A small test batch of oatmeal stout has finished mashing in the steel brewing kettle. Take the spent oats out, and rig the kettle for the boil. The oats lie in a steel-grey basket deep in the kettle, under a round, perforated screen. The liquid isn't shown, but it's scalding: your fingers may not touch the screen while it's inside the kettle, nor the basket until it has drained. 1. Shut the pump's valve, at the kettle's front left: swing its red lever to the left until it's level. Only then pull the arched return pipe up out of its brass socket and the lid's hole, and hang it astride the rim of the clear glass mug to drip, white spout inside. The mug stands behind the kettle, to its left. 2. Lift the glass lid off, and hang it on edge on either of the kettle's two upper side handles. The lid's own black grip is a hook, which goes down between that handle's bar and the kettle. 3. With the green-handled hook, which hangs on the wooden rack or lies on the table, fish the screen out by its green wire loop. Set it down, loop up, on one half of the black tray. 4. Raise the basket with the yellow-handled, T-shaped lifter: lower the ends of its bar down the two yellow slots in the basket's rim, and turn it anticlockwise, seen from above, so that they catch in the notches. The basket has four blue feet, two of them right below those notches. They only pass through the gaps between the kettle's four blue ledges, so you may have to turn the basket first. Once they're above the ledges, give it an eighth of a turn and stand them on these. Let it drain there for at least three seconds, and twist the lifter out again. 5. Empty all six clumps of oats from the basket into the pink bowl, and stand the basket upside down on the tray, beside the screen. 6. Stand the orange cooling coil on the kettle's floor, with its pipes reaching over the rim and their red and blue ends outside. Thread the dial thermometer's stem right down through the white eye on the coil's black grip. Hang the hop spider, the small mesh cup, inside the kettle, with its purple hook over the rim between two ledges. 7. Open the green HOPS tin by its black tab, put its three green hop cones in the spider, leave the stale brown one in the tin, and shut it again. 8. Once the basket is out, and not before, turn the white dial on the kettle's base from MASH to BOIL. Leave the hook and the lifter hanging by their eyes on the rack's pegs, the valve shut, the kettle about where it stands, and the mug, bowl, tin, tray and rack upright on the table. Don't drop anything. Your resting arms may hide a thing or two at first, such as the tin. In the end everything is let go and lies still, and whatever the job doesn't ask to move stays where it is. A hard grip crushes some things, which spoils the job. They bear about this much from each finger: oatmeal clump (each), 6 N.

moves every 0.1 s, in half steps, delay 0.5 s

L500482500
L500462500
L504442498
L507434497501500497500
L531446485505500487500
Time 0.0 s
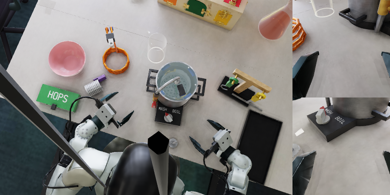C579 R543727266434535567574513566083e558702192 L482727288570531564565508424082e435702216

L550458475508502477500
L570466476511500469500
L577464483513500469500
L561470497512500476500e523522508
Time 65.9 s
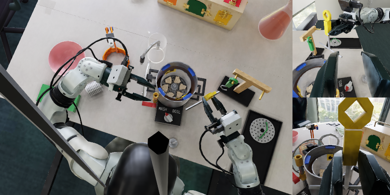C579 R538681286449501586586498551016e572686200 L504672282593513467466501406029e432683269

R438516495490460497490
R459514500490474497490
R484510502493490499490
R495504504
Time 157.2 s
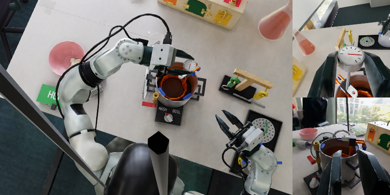C579 R550683274436499577577502564018e565696195 L530664300596526489485516403032e451669284

L501494502
L501494502
L499494503
L499496503
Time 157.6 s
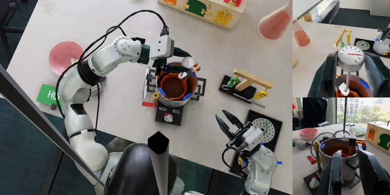C579 R550683274436499577577502564018e565696195 L529664302596526491490500400032e451669284

hold
hold
hold
hold
L500508500
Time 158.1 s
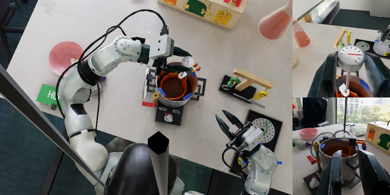C579 R550683274436499577577502564018e565696195 L529664302596525491490500400032e451669284

L499516498
L499514498
L501506497
L499506498
L500512500
L499512498
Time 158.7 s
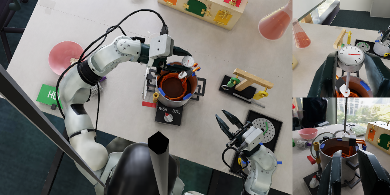C579 R550683274436499577577502564018e565696195 L529664303597524491491500400032e451669284

L500512500
L501516497
L501512497
L500512496
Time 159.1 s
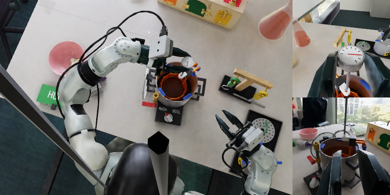C579 R550683274436499577577502564018e565696195 L529666302597524491491499400032e451670284

L501514497
L501514497
L501508497
L501506497
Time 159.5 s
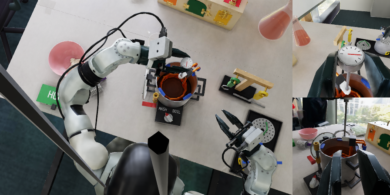C579 R550683274436499577577502564018e565696195 L529668303597524491491500400032e450672284

L501504497
L501504497
L501504497
hold
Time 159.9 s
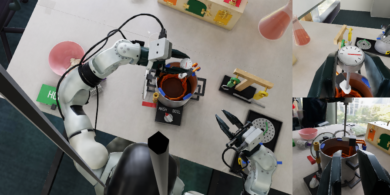C579 R550683274436499577577502564018e565696195 L529669303597524491491500400032e450672284

hold
hold
hold
L500522500
L500544500
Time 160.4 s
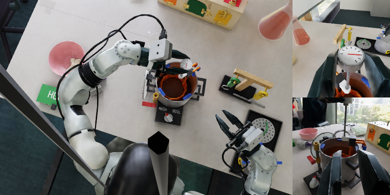C579 R550683274436499577577502564018e565696195 L529670302597524491491500400032e450673283

L502558499
L501556497
L501534497
L502528499
L502528499
L502534499
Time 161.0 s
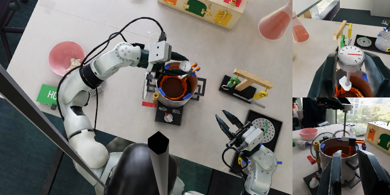C579 R550683274436499577577502564018e565696195 L529675303597525491491499400032e449675283

L500522500
L501518502
L501516502
L501518502
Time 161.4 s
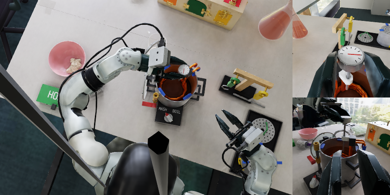C579 R550683274436499577577502564018e565696195 L529683302597524491491499400032e448679282

L500516500
L500516500
L500514500
L500512500
